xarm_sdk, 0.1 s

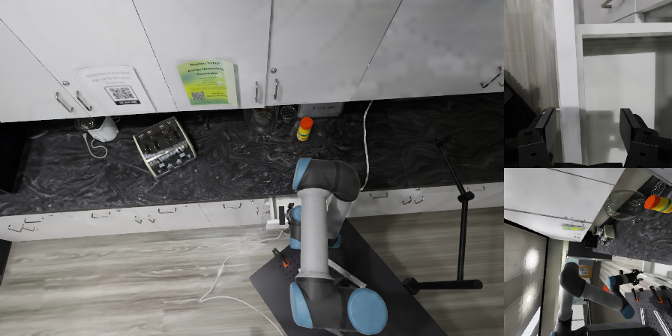R 405 -170 14, 18 -6 -98, 78 -59 18, 50. Camera 242 220 1552, 31 -25 -92, -62 -78 0
arm.set_servo_cartesian([404.6, -170.3, 13.9, 169.4, -3.5, 53.5])
arm.set_gripper_position(503)

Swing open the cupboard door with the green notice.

arm.set_servo_cartesian([452.8, -188.6, 120.0, 165.4, -14.1, 48.0])
arm.set_gripper_position(452)
